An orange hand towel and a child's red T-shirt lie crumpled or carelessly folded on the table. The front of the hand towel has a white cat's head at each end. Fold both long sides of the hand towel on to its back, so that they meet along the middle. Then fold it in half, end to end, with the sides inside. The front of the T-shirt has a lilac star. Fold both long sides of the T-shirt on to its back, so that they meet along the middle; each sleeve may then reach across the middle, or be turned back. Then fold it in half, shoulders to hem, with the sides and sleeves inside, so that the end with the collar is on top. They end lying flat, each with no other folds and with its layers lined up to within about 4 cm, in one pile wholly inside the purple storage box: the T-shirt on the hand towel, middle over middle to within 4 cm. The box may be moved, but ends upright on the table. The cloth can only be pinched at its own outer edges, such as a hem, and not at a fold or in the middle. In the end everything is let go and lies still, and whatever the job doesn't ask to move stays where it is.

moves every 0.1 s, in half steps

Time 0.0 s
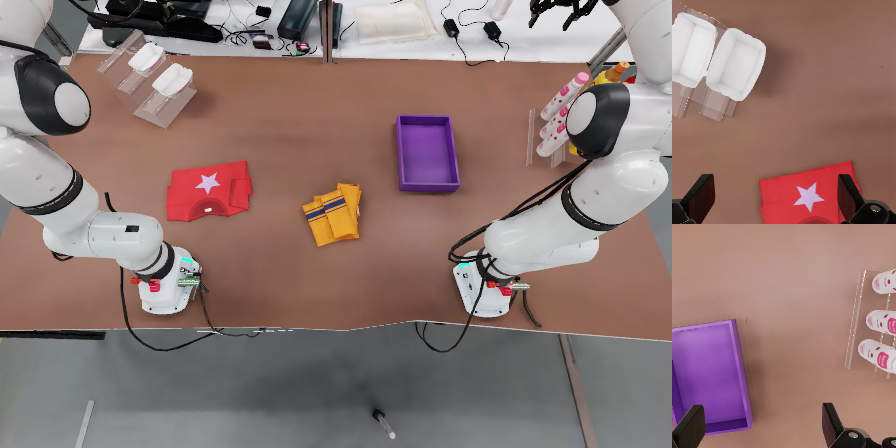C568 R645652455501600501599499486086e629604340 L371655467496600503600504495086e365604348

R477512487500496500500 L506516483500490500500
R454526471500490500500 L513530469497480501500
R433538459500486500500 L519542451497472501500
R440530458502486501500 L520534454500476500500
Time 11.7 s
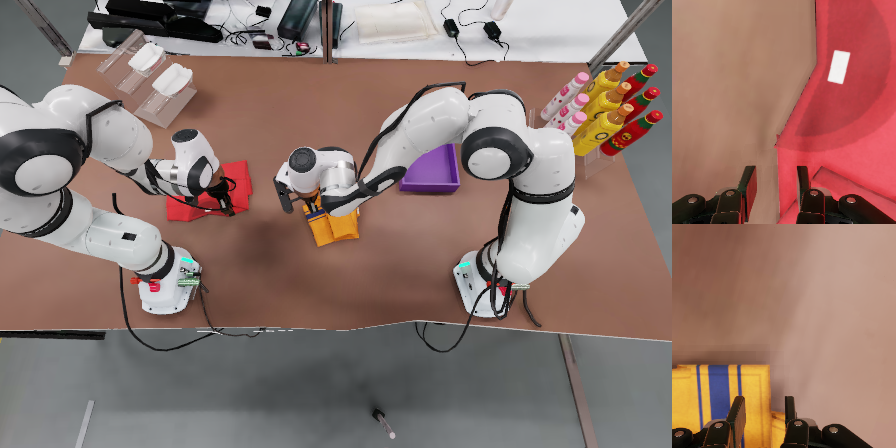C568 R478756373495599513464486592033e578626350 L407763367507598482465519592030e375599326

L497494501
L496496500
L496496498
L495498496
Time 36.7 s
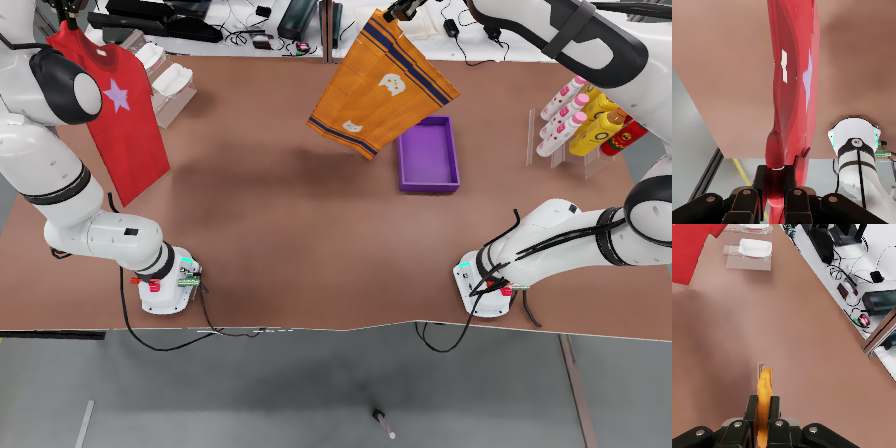C568 R529620423446577533542491590012e633600307 L342633428476586455597517482012e365608356

R492556416497508483490
R498550430499508484490
R501556434499508484490
R502560436502508483490
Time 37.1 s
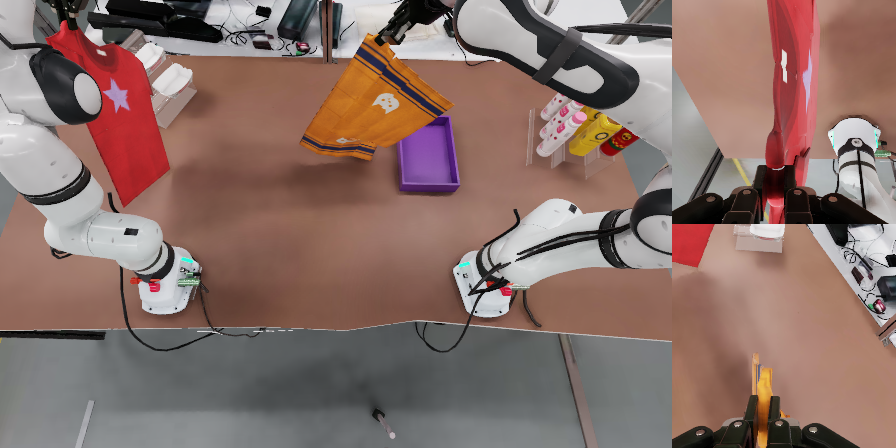C568 R525626413450581531541491591012e634600304 L342633428476586455597517482012e365608356

R500568431501508480490
R504558442502508483490
R502560441502508483490
R504562442503508484490
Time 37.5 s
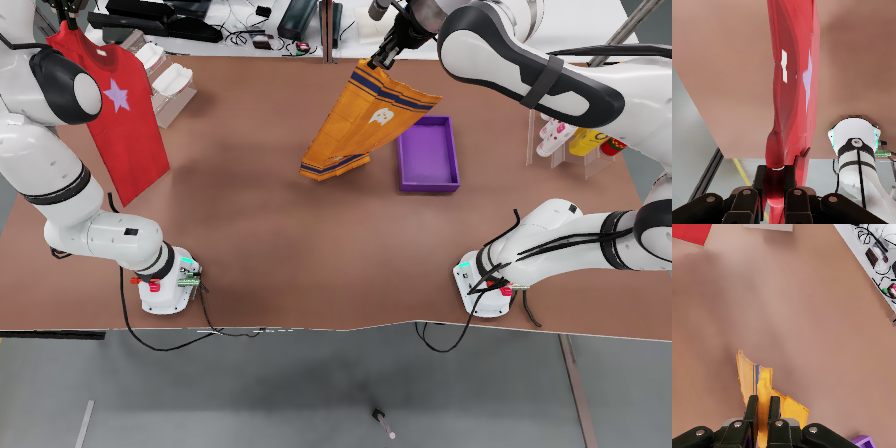C568 R522634404455585529540490591012e634600302 L342633428476586455597517482012e365608356

R500568436502508481490
R506556447503508484490
R505558444504508482490
R505560444506506483490
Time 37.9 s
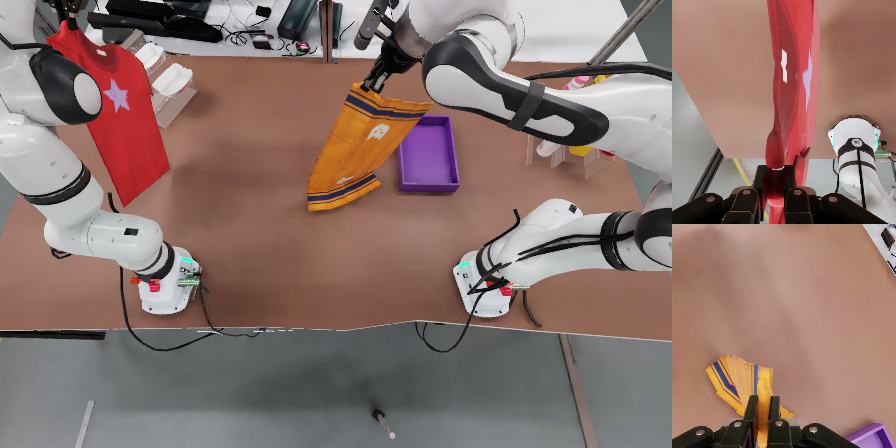C568 R518644395462589526538489592012e633600301 L342633428476586455597517482012e365608356

R501566438505506480490
R505554449505506485490
R503556448506506483490
R503558448508506484490
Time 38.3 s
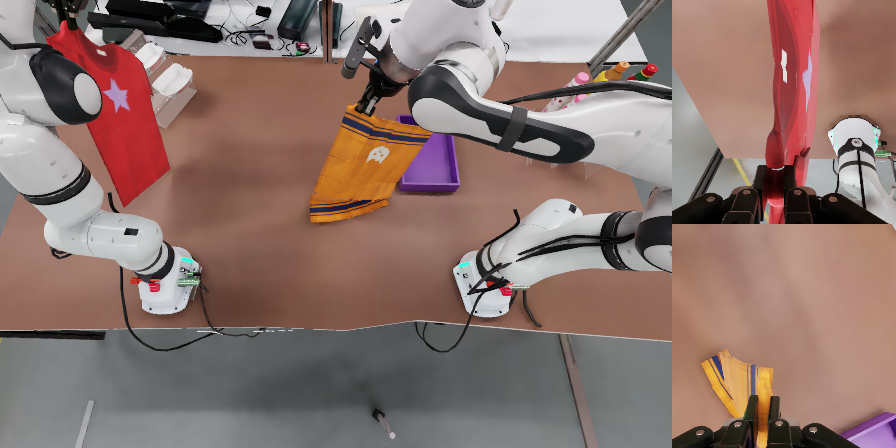C568 R515652386468591525536488592012e632601299 L342633428476586455597517482012e365608356

R497564441507506481490
R500554453507506486490
R497556452508506484490
R496558454510506485490
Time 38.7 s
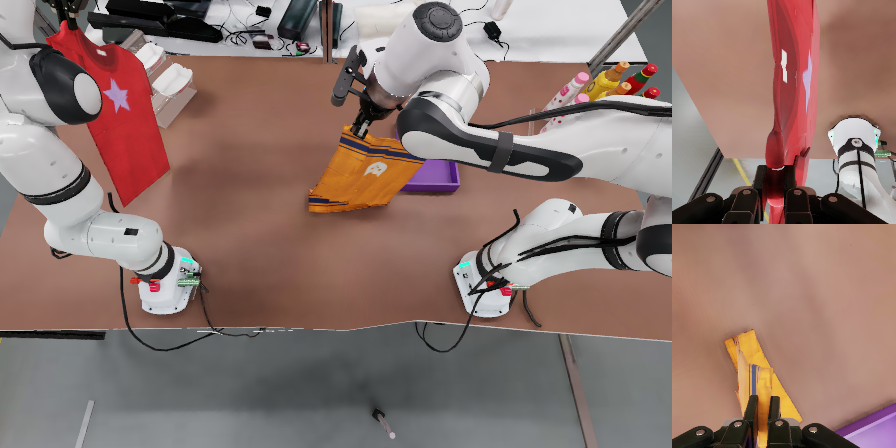C568 R513660377474593524535486593012e631601298 L342633428476586455597517482012e365608356

R490566446509504482490
R491556458509504486490
R487558458509504486490
R485560457510504485490
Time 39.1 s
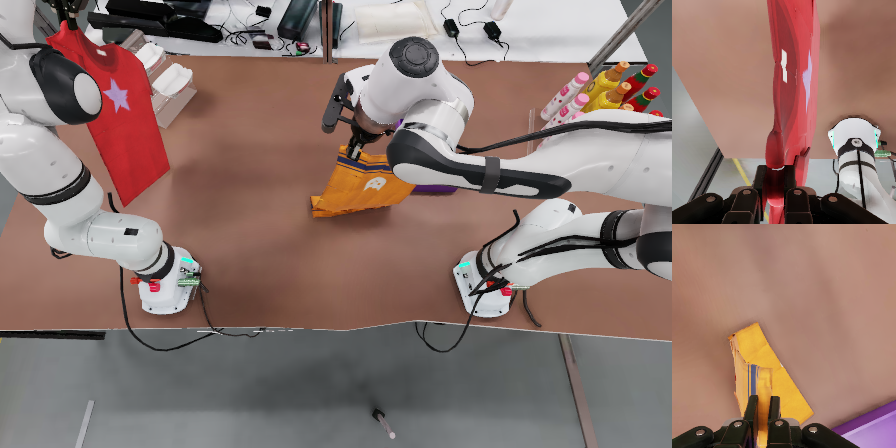C568 R510667368479595524533484593012e630601298 L342633428476586455597517482012e365608356

R482566451510502485490
R483556461509502486490
R483558461509502486490
R484560459511502487490
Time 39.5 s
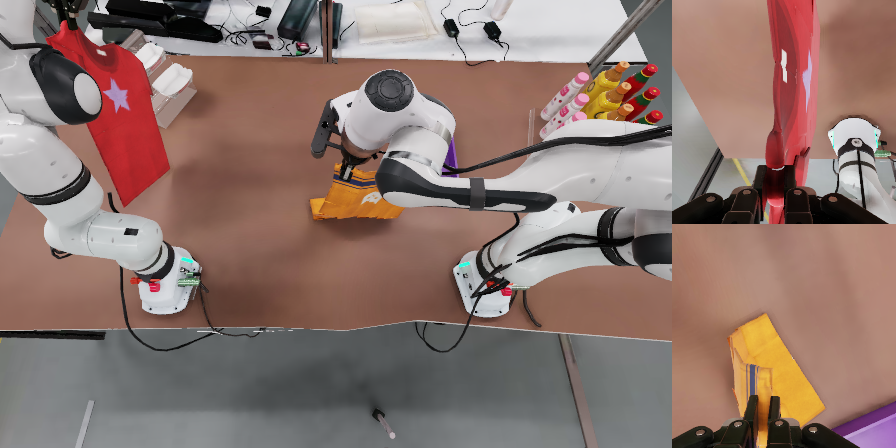C568 R507675359484596524530481594012e627600299 L342633428476586455597517482012e365608356

R481566453510502485490
R483556461511502487490
R482558460511500487490
R480560459512500488490
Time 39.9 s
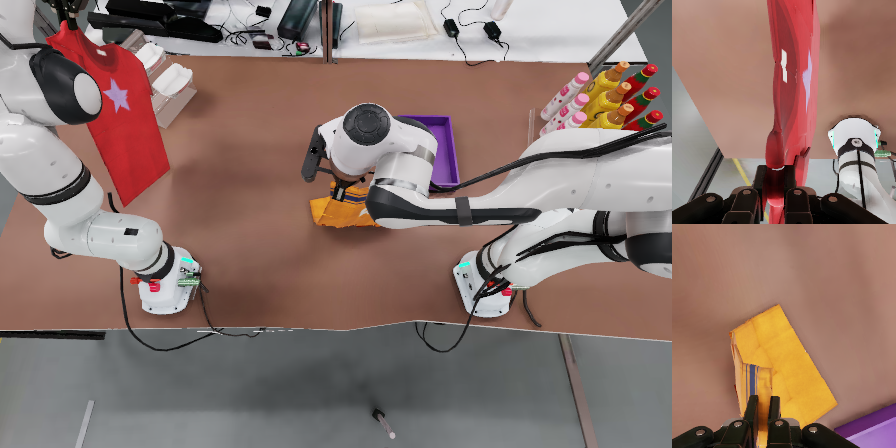C568 R504683351490596525527479594012e623600300 L342633428476586455597517482012e365608356

R477564451512500488490
R479554461512500490490
R477556460511500492490
R473556460512498493490
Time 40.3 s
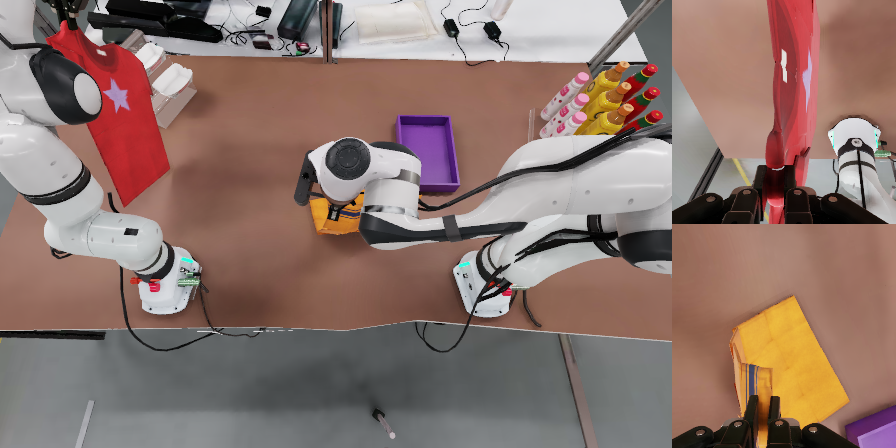C568 R502692343495596526524476594012e619600303 L342633428476586455597517482012e365608356

R469562454513498491490
R469552463512498494490
R465554458512498494490
R463556458512496494490
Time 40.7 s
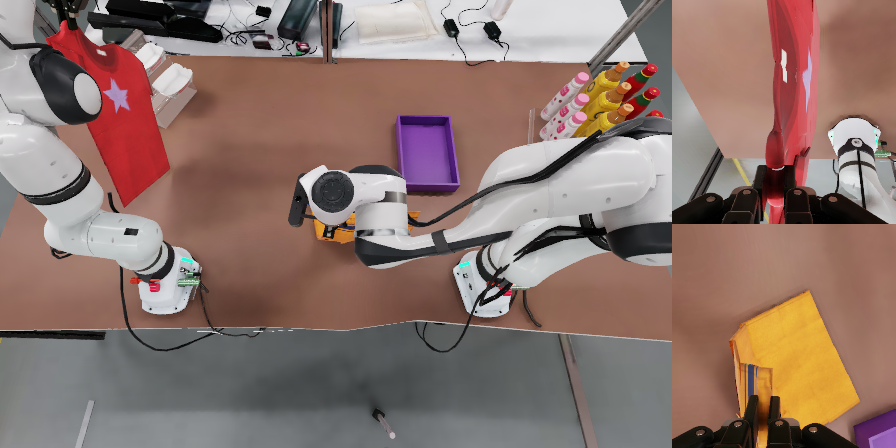C568 R500699336498596528521473594012e614600305 L342633428476586455597517482012e365608356

R460562450513496495490
R465552457511496496490
R465556454511496496490
R464558456511496496490
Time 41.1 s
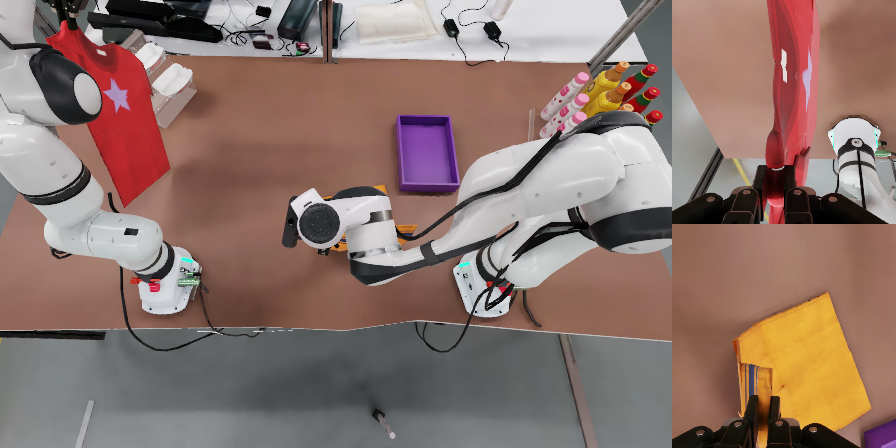C568 R496708327501595532516469594012e606602310 L342633428476586455597517482012e365608356

R462566450513496495490
R467556457511496496490
R465560454511496496490
R465562454512496497490
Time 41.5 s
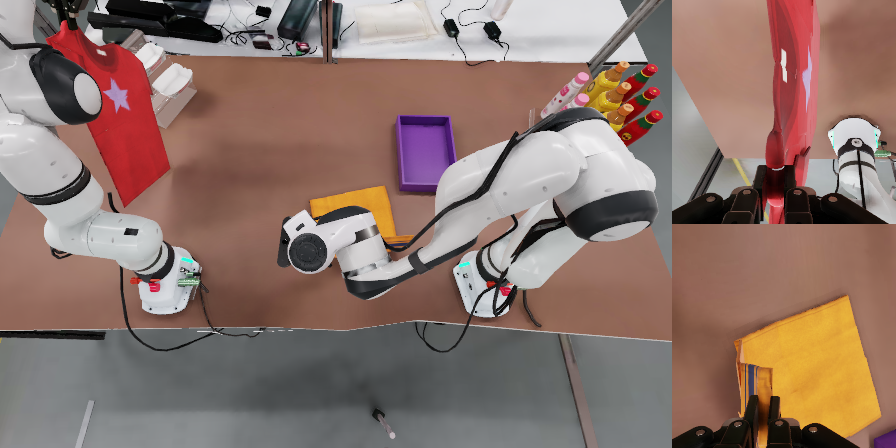C568 R493716321503594534512466593012e598604315 L342633428476586455597517482012e365608356

R463568449514494498490
R466558455511496501490
R465562452511496501490
R465564454513494502490
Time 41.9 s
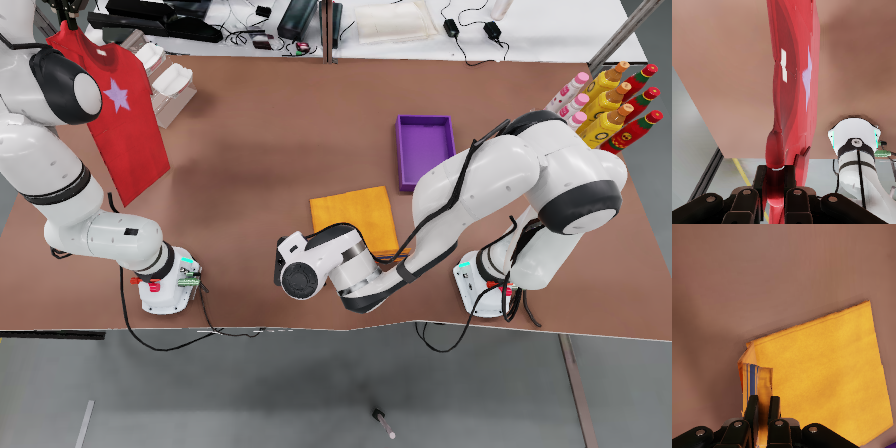C568 R490725314504593537509462592012e588608319 L342633428476586455597517482012e365608356

R462570450515494501490
R467558457513496502490
R467566457512496503490
R464570460513494504490
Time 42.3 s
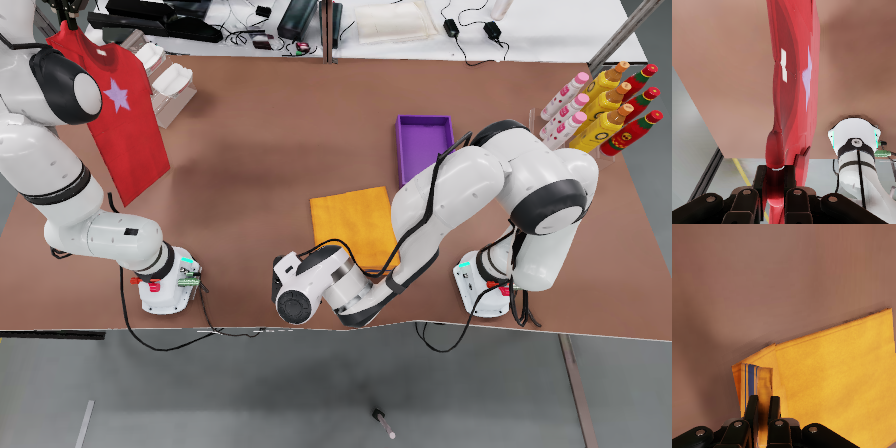C568 R487735306505591542505458591012e578615320 L342633428476586455597517482012e365608356

R463576458515494505490
R468564465513494504490
R468568460513494504490
R466572461514494507490
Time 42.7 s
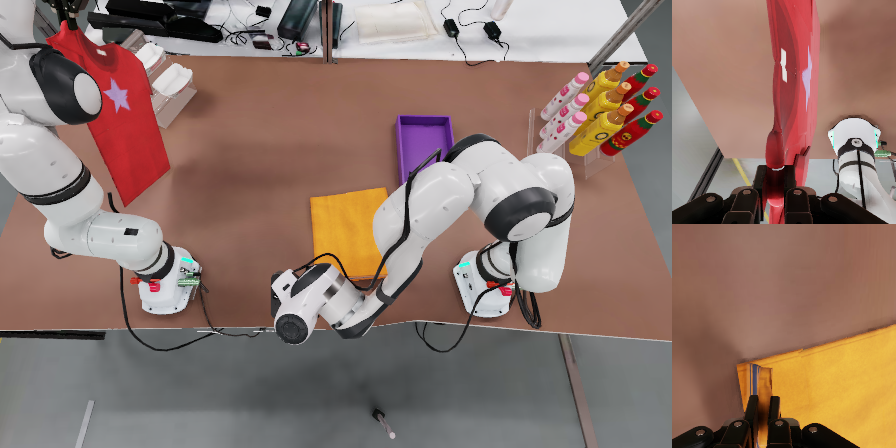C568 R485744301505589545501455589012e570621319 L342633428476586455597517482012e365608356

R464574460514494507490
R468566465512494508490
R475546474510496507523
R479524488507498508523
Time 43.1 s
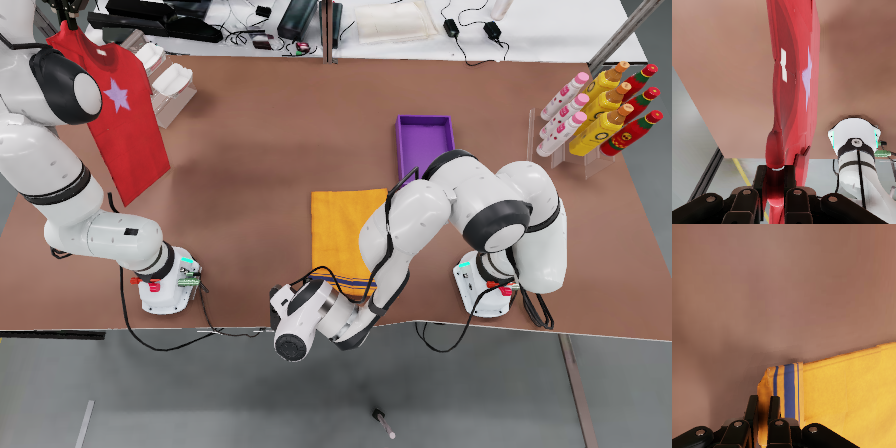C568 R482755296504587549499451587017e563629316 L342633428476586455597517482012e365608356

R481508498507500508523
R484498501506500510513
R487496500506498510500
R487498498505498509500
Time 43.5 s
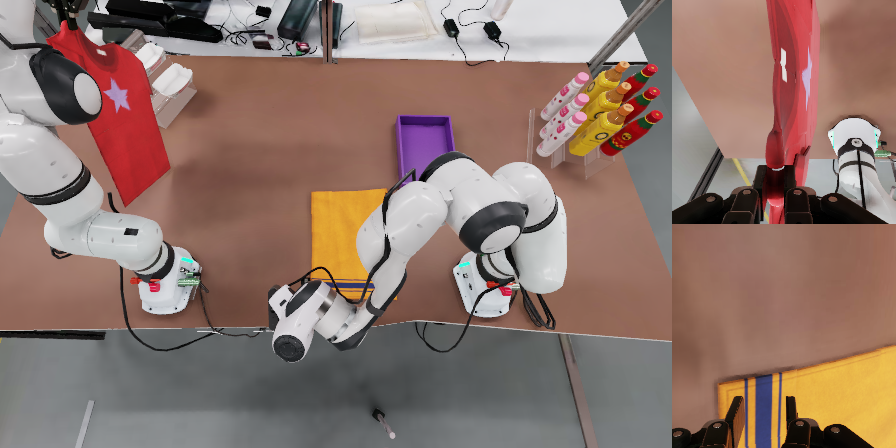C568 R481755296503586550500450586035e562630315 L342633428476586455597517482012e365608356

R493500497504498506500
R498502495
R500504496
R502504496
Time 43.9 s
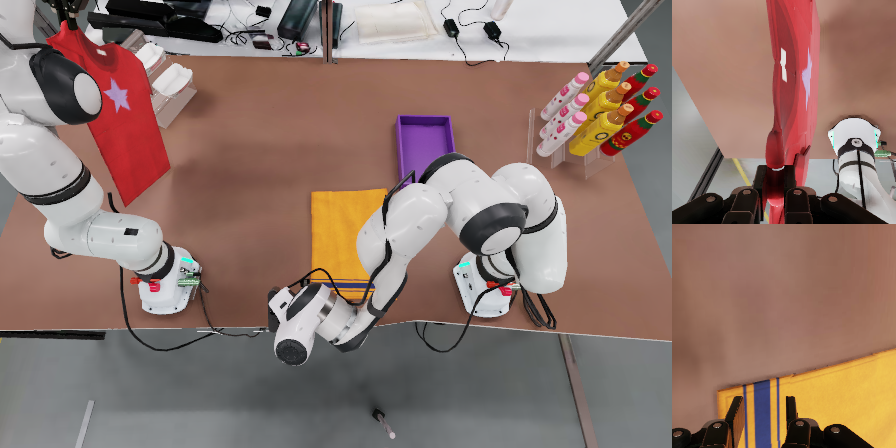C568 R480755296500586552500448586035e562630315 L342633428476586455597517482012e365608356

R503504499
R503462479
R502420459
R502422463
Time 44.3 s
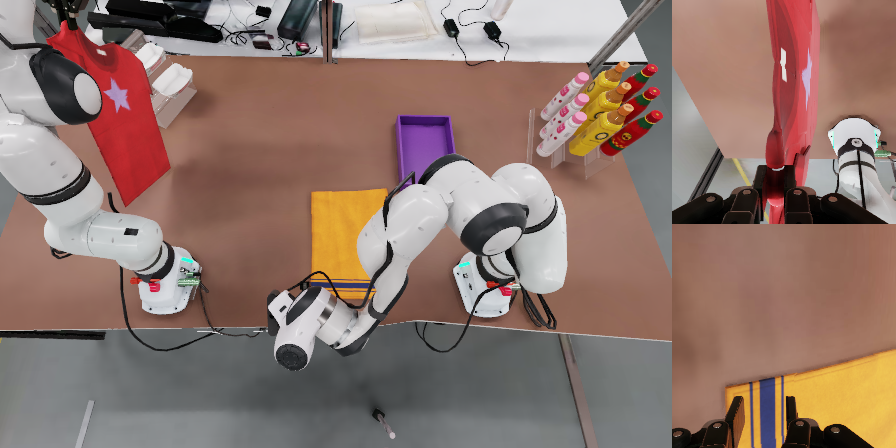C568 R479752292499585552500448585035e562630314 L342633428476586455597517482012e365608356

R504434478
R510460494
R513478502498504495500
R512488503
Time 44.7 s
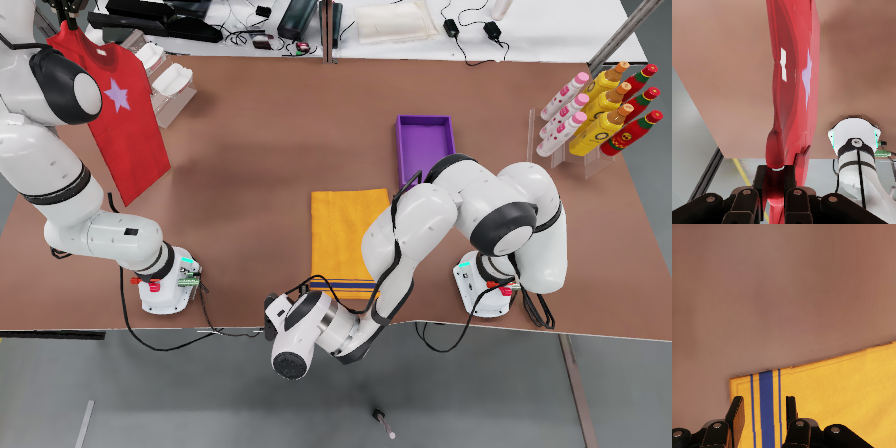C568 R479746290500585552502448585035e564627313 L342633428476586455597517482012e365608356

R507492503
R503496504
hold
hold
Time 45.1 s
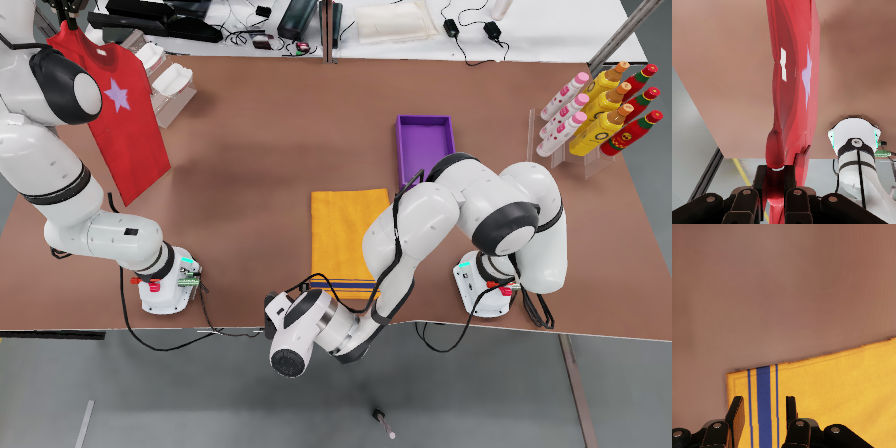C568 R480745291501586551501449586035e564627313 L342633428476586455597517482012e365608356

hold
hold
hold
hold
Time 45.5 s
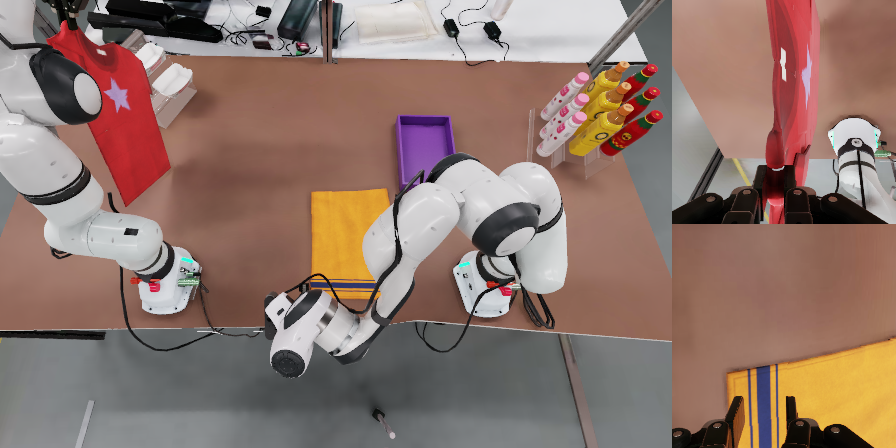C568 R480745291501586552500448586035e564627313 L342633428476586455597517482011e365608356

hold
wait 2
R506512501484500501500
R513524502469498500500
R520534505454498502500
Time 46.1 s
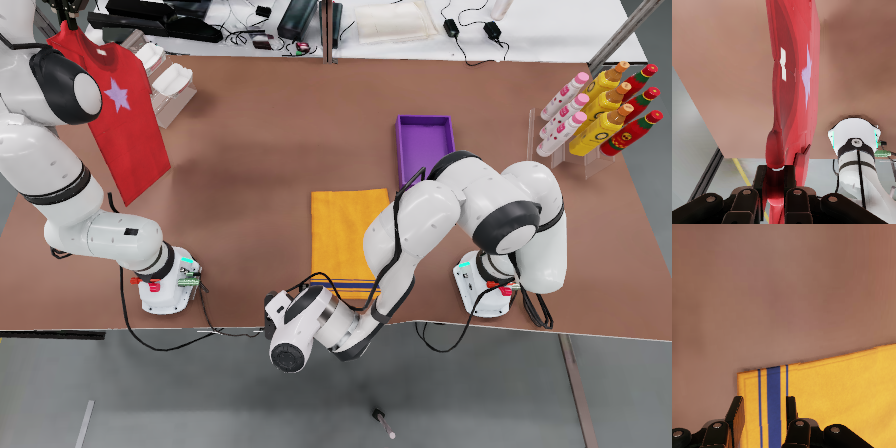C568 R480747289501590544500456590035e565626315 L342633428476586455597517482011e365608356

R526536515448498502500
R533536514446498501500
R536534508446498501500
R538534500446498501500
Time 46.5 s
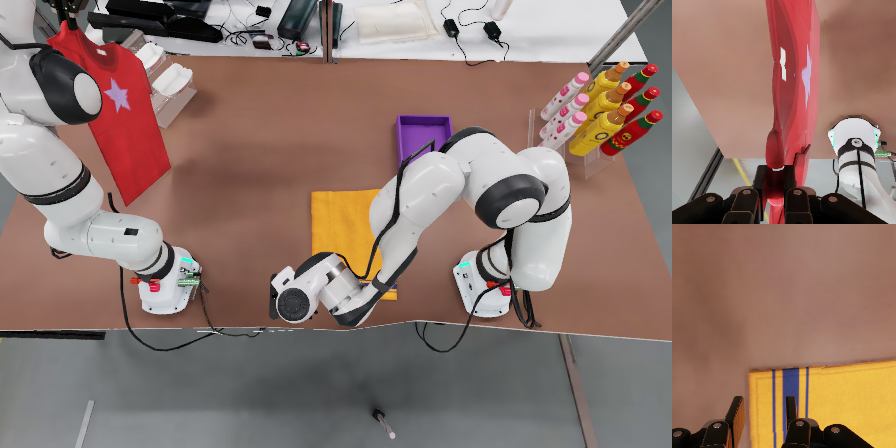C568 R482753292501598519500481598035e570623326 L342633428476586455597517482011e365608356

R536532495446498501500
R530534492457498501500
R523534489466498501500
R515534478472498502500
